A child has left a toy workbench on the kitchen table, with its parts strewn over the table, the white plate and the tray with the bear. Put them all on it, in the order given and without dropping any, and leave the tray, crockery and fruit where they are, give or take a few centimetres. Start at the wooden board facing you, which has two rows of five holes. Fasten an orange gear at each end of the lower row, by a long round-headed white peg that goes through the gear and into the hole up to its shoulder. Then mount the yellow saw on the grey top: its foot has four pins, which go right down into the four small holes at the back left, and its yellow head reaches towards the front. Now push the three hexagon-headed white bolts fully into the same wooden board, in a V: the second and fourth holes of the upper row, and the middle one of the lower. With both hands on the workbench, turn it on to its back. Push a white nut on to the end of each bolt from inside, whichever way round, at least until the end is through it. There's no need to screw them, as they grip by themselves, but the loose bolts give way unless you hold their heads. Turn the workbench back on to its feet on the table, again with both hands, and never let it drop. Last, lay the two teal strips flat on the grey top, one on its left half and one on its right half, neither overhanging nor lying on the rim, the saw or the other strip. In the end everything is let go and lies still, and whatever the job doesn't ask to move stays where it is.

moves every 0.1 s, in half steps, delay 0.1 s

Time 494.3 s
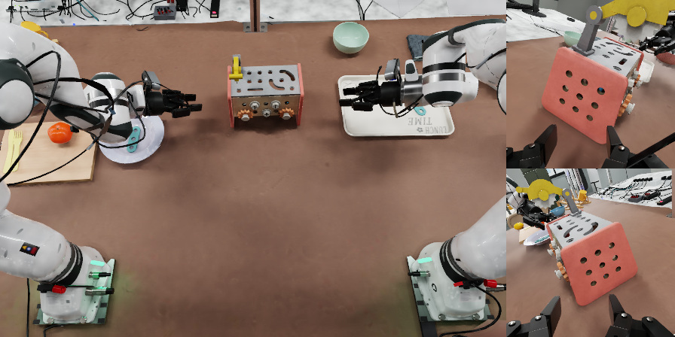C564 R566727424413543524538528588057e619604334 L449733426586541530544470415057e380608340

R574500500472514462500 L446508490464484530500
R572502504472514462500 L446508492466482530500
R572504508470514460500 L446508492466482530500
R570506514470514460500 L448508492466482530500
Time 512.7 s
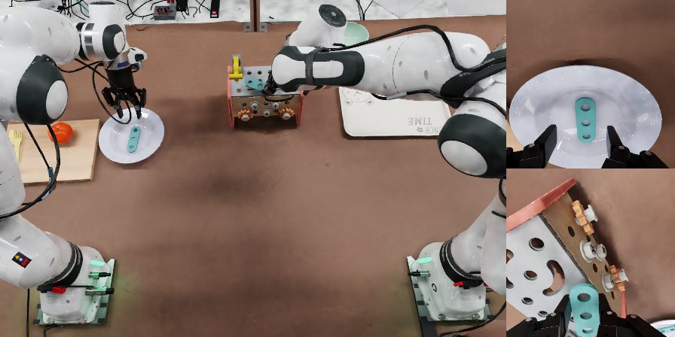C564 R506718427462591518459501409034e591610326 L390745420497591459600500493057e388615348

R502496496
R502496496
R502496496
R502496496
R502496496
R502496496
R502496496
R502496496
R502496496
R502498496
R504500496
R504502496
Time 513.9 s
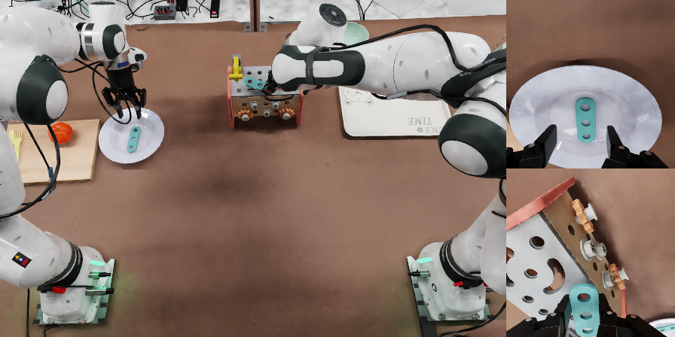C564 R506717427461590518459500409034e591610326 L390745420497591459600500493057e388615348

R504502496
R504502496
R504502496
R502502496
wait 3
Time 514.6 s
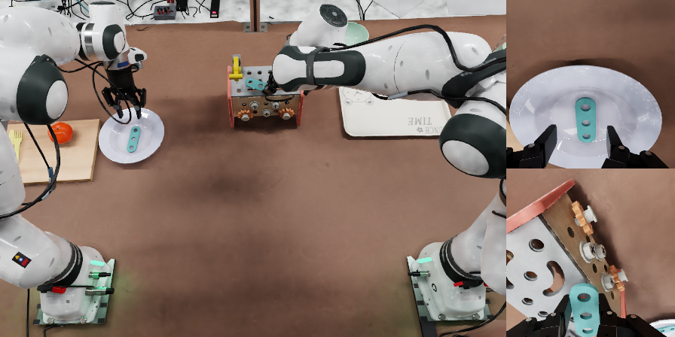C564 R506717426462591518458500409034e591610326 L390745420497591459600500493057e388615348

hold
R482502510498502498490
R466504520
R466504520
R456510528
R456516534
R454520536
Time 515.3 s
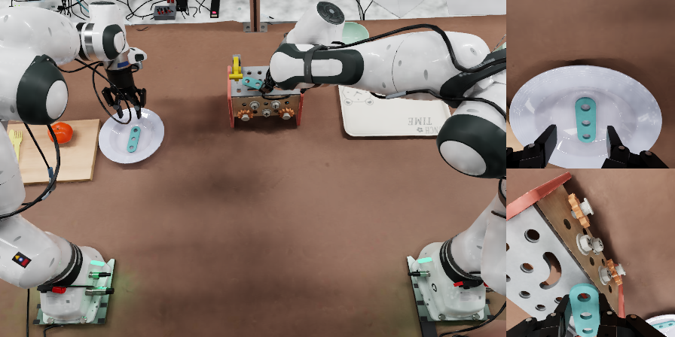C564 R503716427461590517458499409034e590610326 L390745420497591459600500493057e388615348

R462520534498502494490
R466524530498502494490
R472524528
R476526528
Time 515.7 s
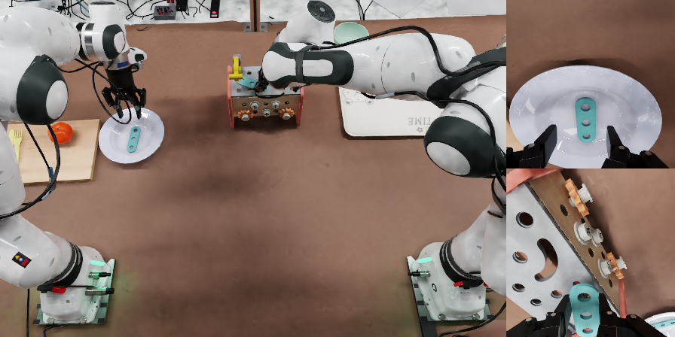C564 R499717429461591517458499409034e587613328 L390745420497591459600500493057e388615348

R482528526
R486530522
R488530520
R488524520
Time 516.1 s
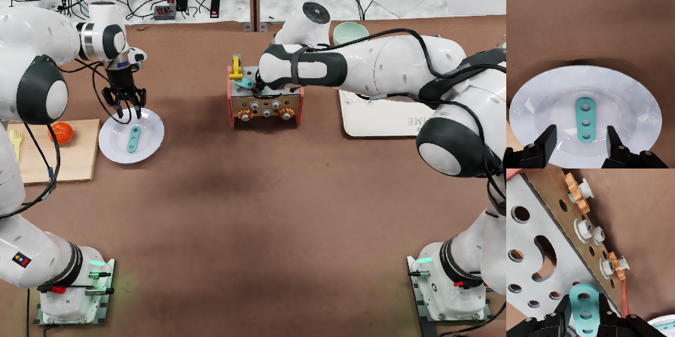C564 R498720430462591517458499409034e585615329 L390745420497591459600500493057e388615348

R488518520
R488514520
R488512520
R488512520
R488512520
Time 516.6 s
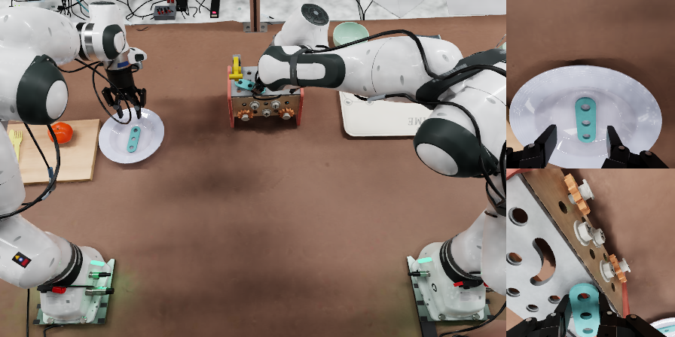C564 R498721430463591516458499409034e585616329 L390745420497591459600500493057e388615348

R490512518
R492510512
R496506506
hold
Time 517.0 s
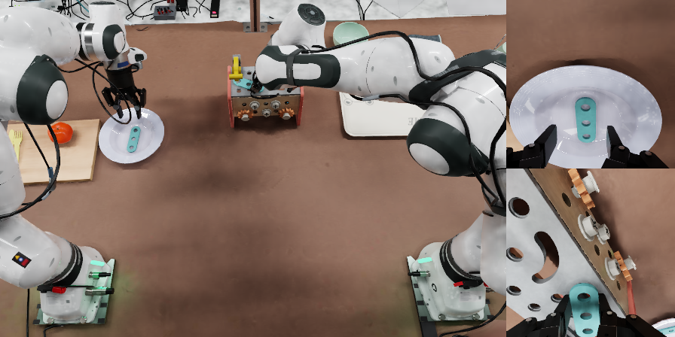C564 R496722432463591517457500410034e583618331 L390745420497591459600500493057e388615348

R502500496
R504500494
R504500494
R504500496
R504500496
R504500496
R504500496
R504500496
R504500496
R504500496
R504500496
R504500496
R504500496
R504500496
R504500496
R504500496500500500518
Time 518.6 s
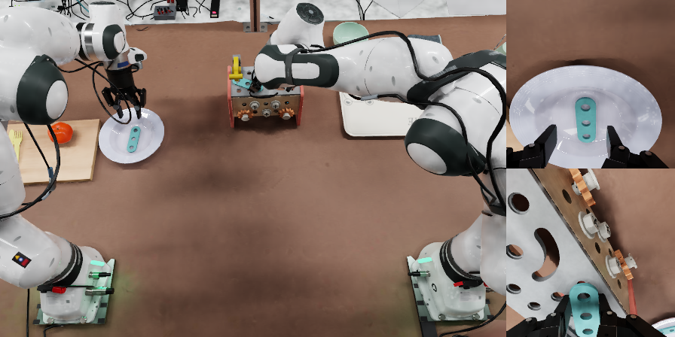C564 R496722433463591517457499410034e582618331 L390745420497591459600500493057e388615348

R504500496500500500518
R504500496500500500518
R502500498500500500512
R500498502
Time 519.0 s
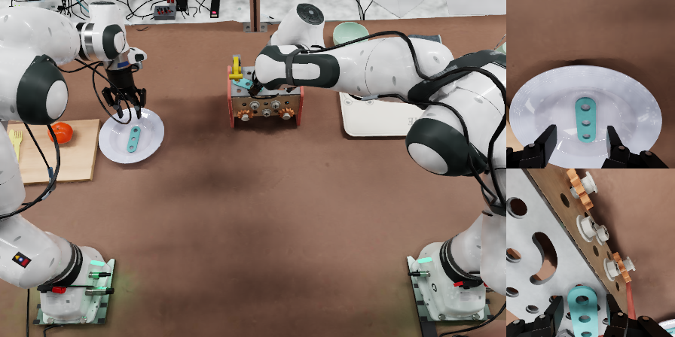C564 R496723432464592516458499409052e583618331 L390745420497591459600500493057e388615348

R500496504
R498496504
R498496504
R498496504
R498496504
R498496504
R498498504 L500522490
R498498504 L498542482
R498498504 L498544478
R498498504 L500548472
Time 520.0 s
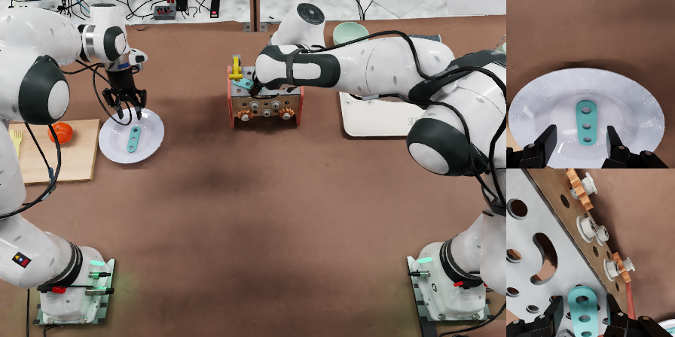C564 R496722432463592516457499409052e583618331 L390747420497591459600501493057e388616348

R498500504 L504544470
L506536472
L508530472
L510526474498498494500
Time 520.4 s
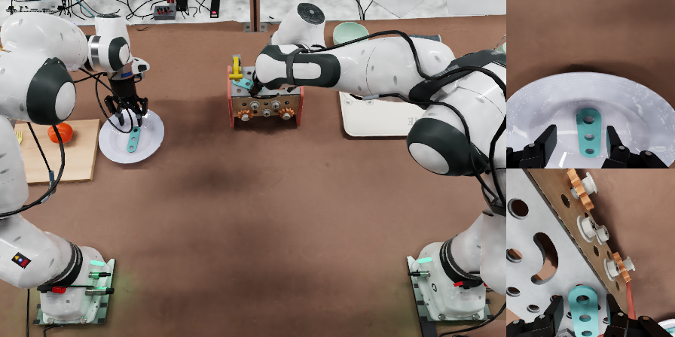C564 R496722432463592516457499410052e583618331 L388754417494591459600503493057e390618350

L510522476498498494500
L512516480500498494500
L512516482500498494500
L512516480500498494500
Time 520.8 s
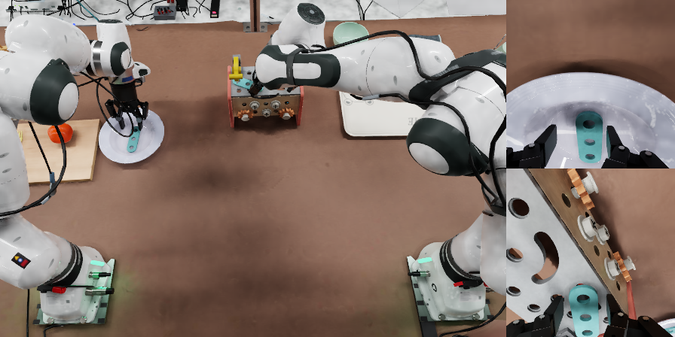C564 R496722432463592516457499410052e583618331 L388757416494591459600503493057e390619350

L512518478500498492500
L512518478500498492500
L512514480500498492500
L512510482500498494500
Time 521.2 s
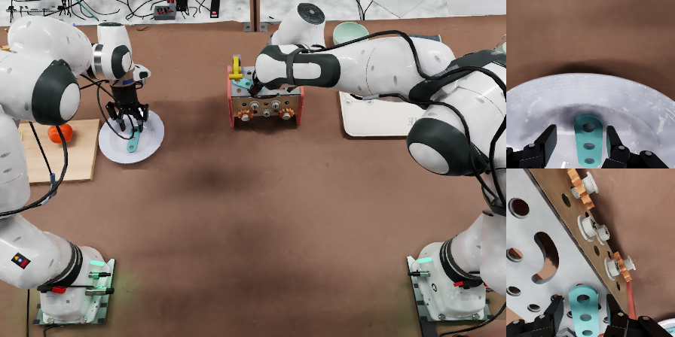C564 R496722432463592516457499410052e583618331 L388759415494591459600503493057e391619351

L514506484500498494500
L514504484500498494500
L514502486500498492500
L512502486500498492500
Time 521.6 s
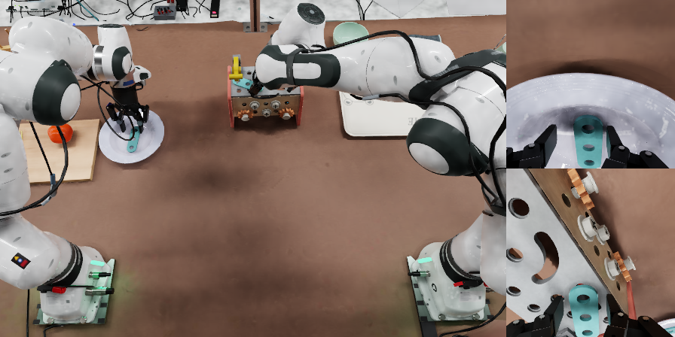C564 R496722432463592516457499410052e583618331 L388760415494591459600503493057e391620351

L510502486500498494500
L506498490
L504494492
L504494494
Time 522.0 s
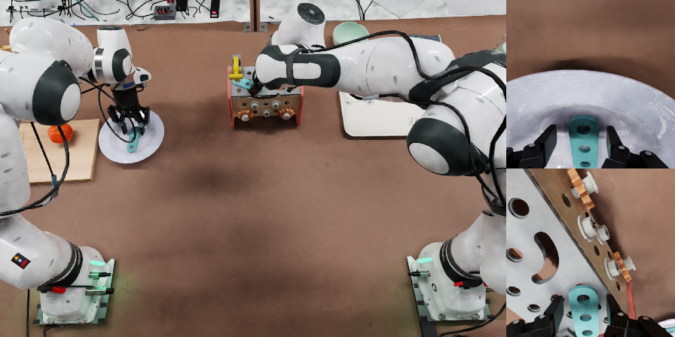C564 R496722432463592516457499410052e583618331 L389761414496591459600501494057e391619351

L502494496
L502494498
L500494500
L498496502
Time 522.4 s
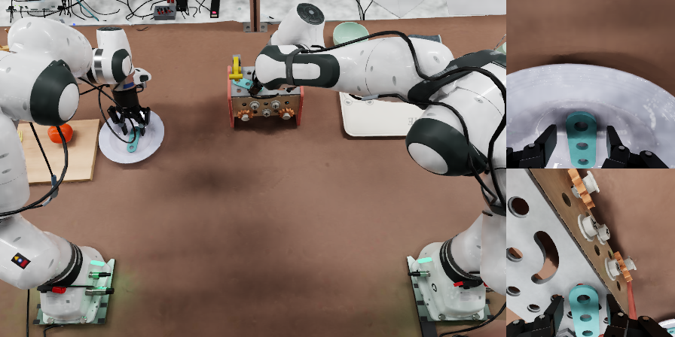C564 R496723432463592517457499410052e583618331 L390760413497591459600501494057e391619350

hold
hold
hold
hold
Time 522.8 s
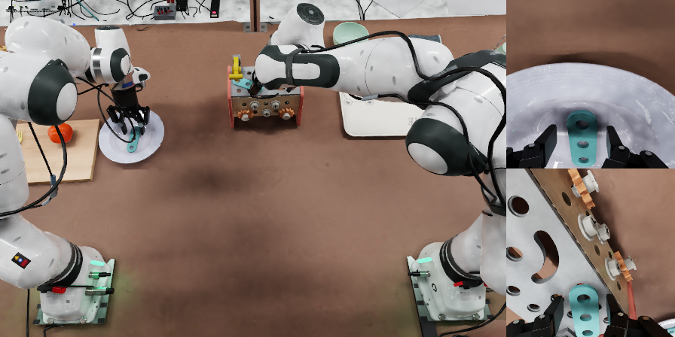C564 R496722432463592517457499410052e583618331 L390760413498591459600500494057e390618350

hold
L500504502
L500506502
L500506502
L500504502
L500504502500500500460
L498504502500500500460
L498504502500500500460
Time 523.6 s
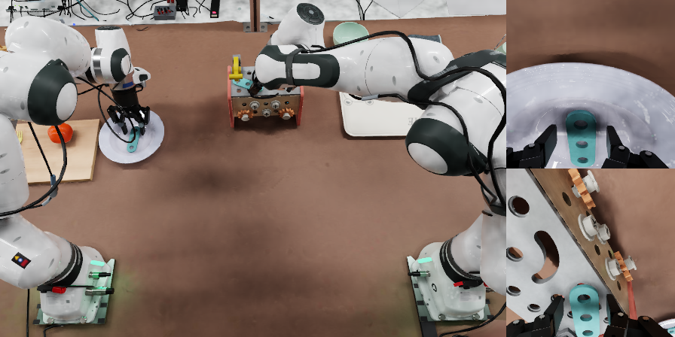C564 R496722432463592517457499410052e583618331 L390760413498591459600500494050e390618350

L498504502500500500460
L500504502500500500466
L500504502500500500466
L500504502500500500466
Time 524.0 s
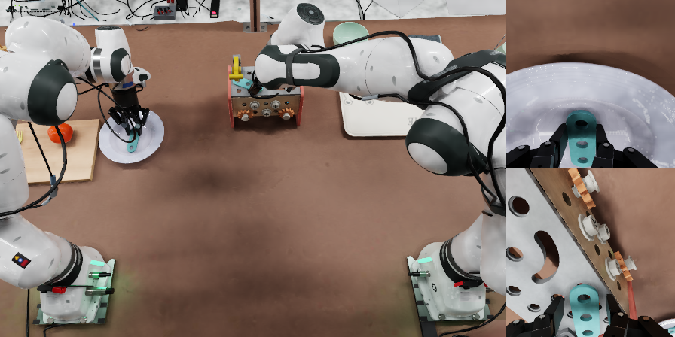C564 R496722432463592517457499410052e583618331 L390760413498591459600500494034e390618350

L500504502
L500504502
L500504502
L500504502
R528462488 L502464496500502502490
R554426478 L504422490500504502490
R574408482 L516416464500512502490
R590404482 L524416436498520502490
R598412481 L526430410500526504490
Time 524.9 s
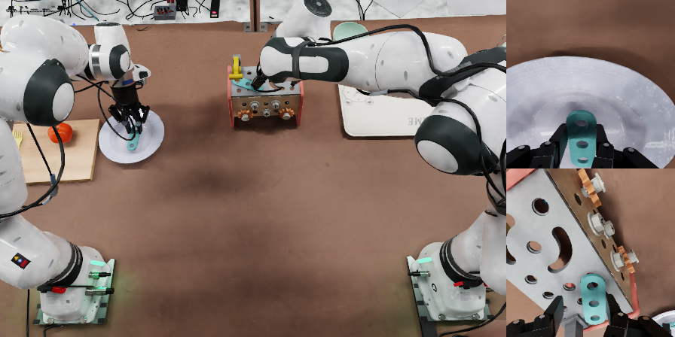C564 R500714434462591518456500410052e586615330 L392755412498591459600499493034e390616347

R576444476 L514450418498520504490
R574452482496498496500 L512462412500522504490
R574456490496498494500 L508468412502524506490
R582450498498496494500 L513470404502528506490
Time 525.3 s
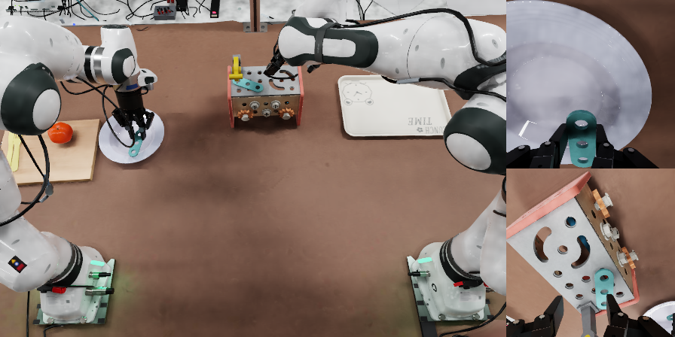C564 R509704435461590518456499410052e594608326 L398750402495591458599498483034e389610340

R570458496498496494500 L512470420504522504490
R574452496498496496500 L518468422504524504490
R576448496496496496500 L518466422504526504490
R584442498496496496500 L522466416504530504490
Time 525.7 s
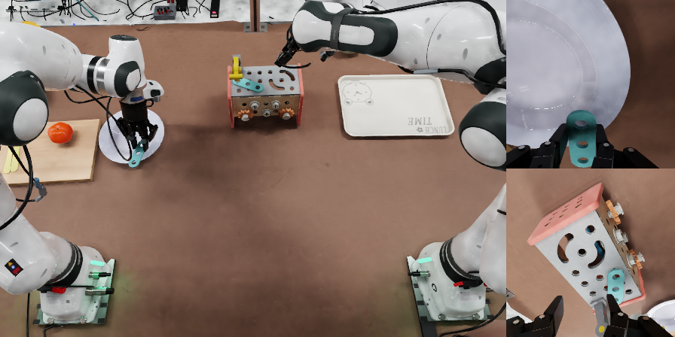C564 R516697438462590519456500410052e598606326 L401749392491591459596498474034e388606334

R570454494496496496500 L516468434504524504490
R570450496 L522468444506526504490
R572448498498498496500 L524466454506528504490
R578442502498498496500 L530466456506534504490
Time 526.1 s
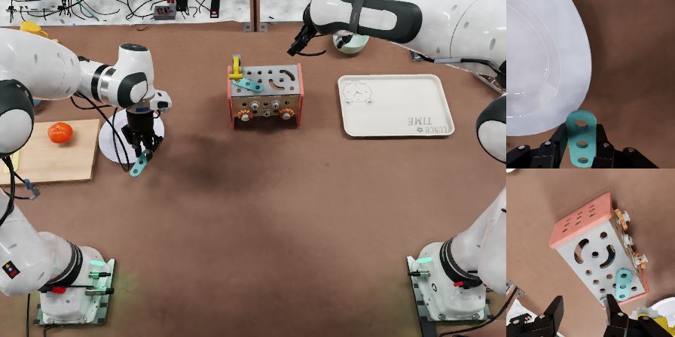C564 R526689441462590518456499410052e604603324 L407747382485590460592497460034e387603327

R564454500498498496500 L522470466506528504490
R566450500496496496500 L524470466506530504490
R568446504496496494500 L524470468504532504490
R576440510498496494500 L528468466504536504490
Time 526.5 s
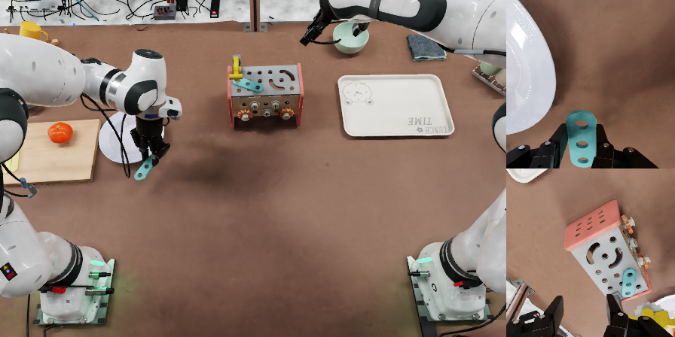C564 R534681443461590518456499410052e609601323 L413745378480591463586498448034e387601324

R562452506498498494500 L518470472504530504490
R544470498 L528464472504536506490
R524488490498496496500 L536460470504544504490
R514498486498496494500 L550454470504554504490
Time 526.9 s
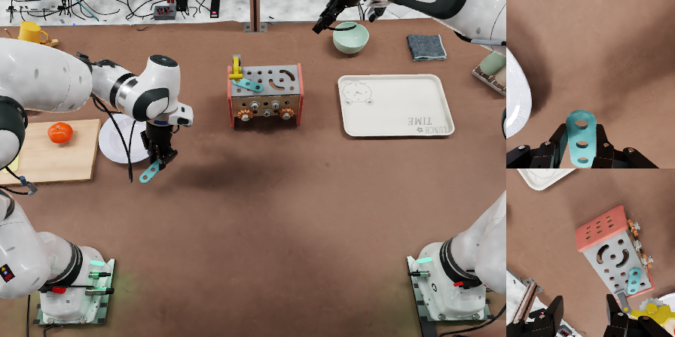C564 R542674446461590519456499410052e612600323 L420744374475591467577498436034e388601322

R512502486496496494500 L560450472504558506490
R510500488 L564448480504560506490
R508496492 L564448488504560506490
R506494496 L564450498504560506490
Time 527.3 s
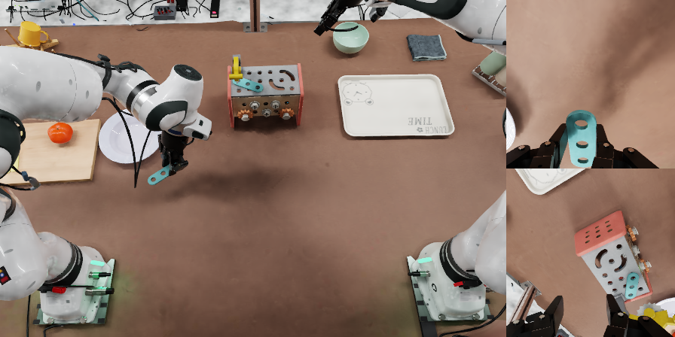C564 R543675445463591517457499410052e612600322 L431741368468591475557497418034e390600318

R504494498 L564452504506558506490
L564452512506558506490
L566456516506558508490
L568458520506560508490
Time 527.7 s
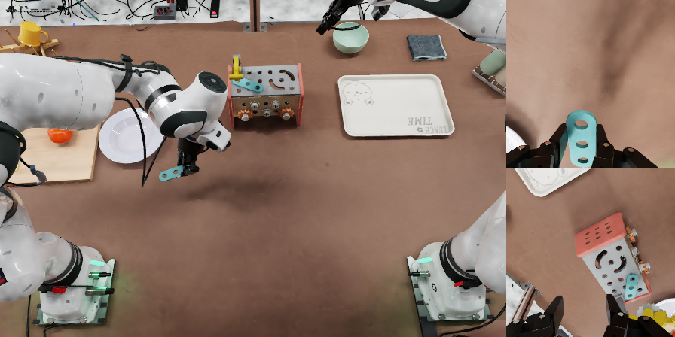C564 R544674444463592516458499409052e613600322 L442736366464592485531497405034e392600316

R496502500 L570462524506560508490
L572464528506558508490
L572464532506558510490
L574462536506558510490
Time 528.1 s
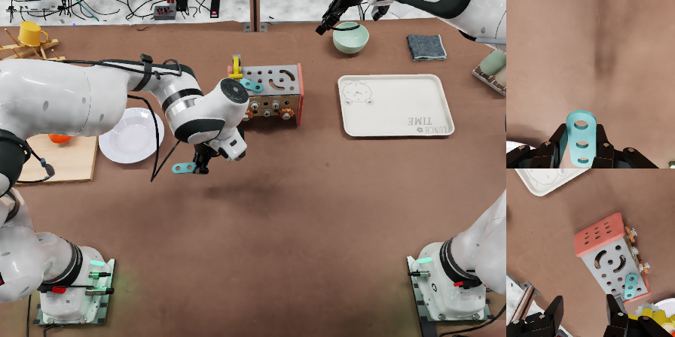C564 R543674444463592516458499409052e613600322 L453732367462592497502497400034e395601315

L576462540508558508490
L578462544508558508490
L578460546508558508490
L578460550508558508490
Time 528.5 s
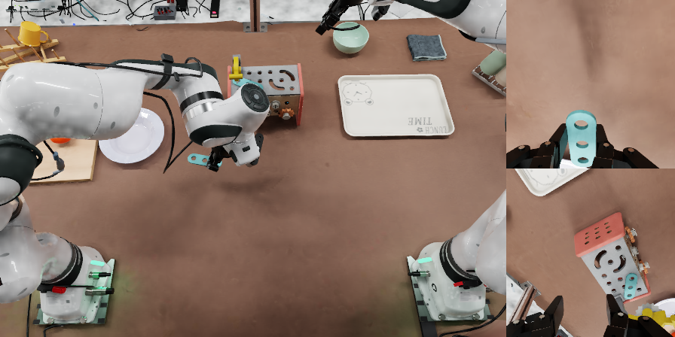C564 R543674444463592516458499409052e613600322 L465729370463592508473498404034e399603315

L580460552508556506490
L580460556510556506490
L582460560510556506490
L586460566510558504490
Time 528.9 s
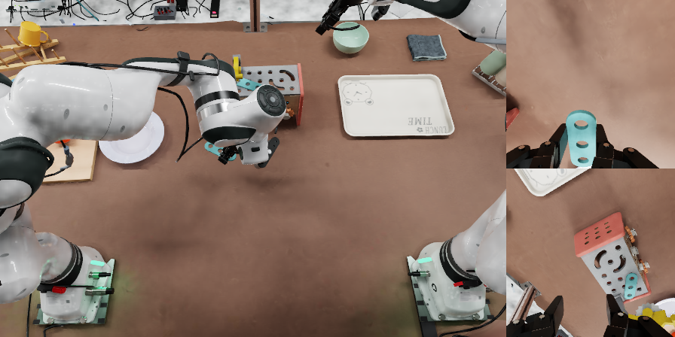C564 R543674444463592516457499410052e613600322 L476725374466592518447497415034e403605315

L588462568510558504490
L588462574510556504490
L586462576510556504490
L564468562510540504490
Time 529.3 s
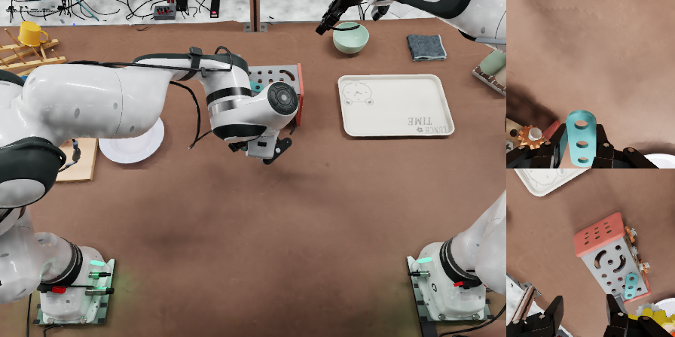C564 R543674444463592516457499410052e612600322 L488721382474592528425498434034e406607317

L562468568510538502490
L562466576510540502490
L556468570508534502490
L556466578508534502490
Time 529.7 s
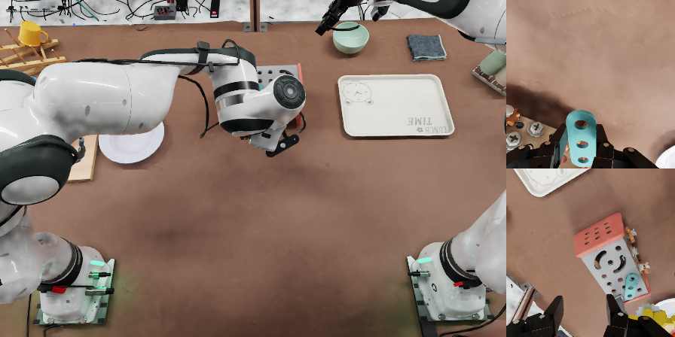C564 R543674444463592516457499410052e612600322 L496719389480592533413499451034e409610319

L560466584510536502490
L556468580510534502490
L552472588510530502490e518532542
L547472596510528502490e520536548
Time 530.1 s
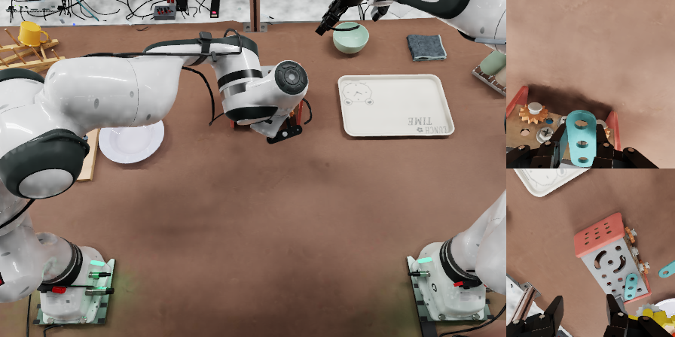C564 R543674444463592516457499410052e612600322 L503716398487592536406499467034e411612323

L547472606508526502490
L536476588508518502490
L538476590508518502490
L542476590508520502490
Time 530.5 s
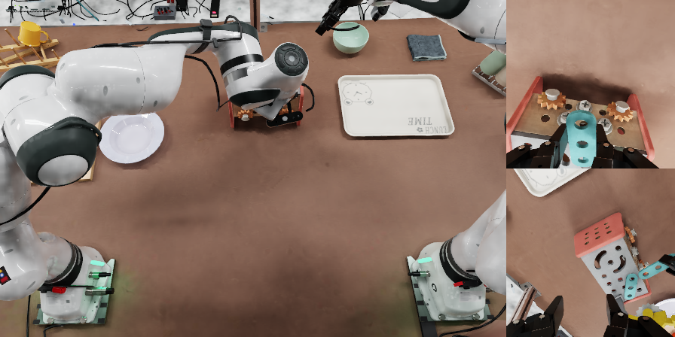C564 R543674444463592516457499410052e612600322 L508715410491592537402499478034e413617329

L545472598508524502490
L538474584508518502490
L538478582508516500490
L536482574506514500490
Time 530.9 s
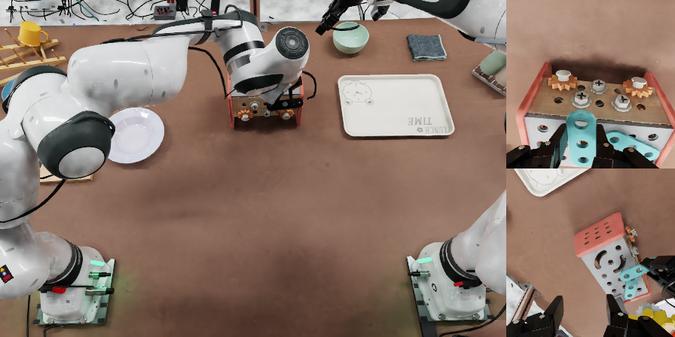C564 R543674444463592516457499410052e612600322 L512714421495592539401499489034e416622334

L536482570506514500490
L534482564504512500490
L530482552504510500490
L524492536504506500490
